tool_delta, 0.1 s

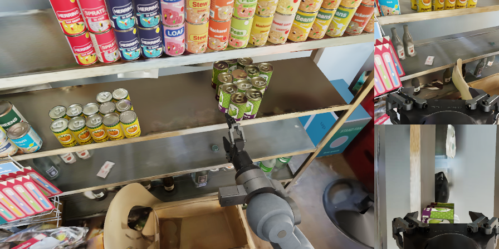R 114 575 443, -21 15 97, -4 -99 14, 97. L -389 684 109, 18 60 78, 98 -2 -21, 103. Camera 643, 0 79 62, 100 0 0

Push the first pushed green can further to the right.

R506504492499503501506
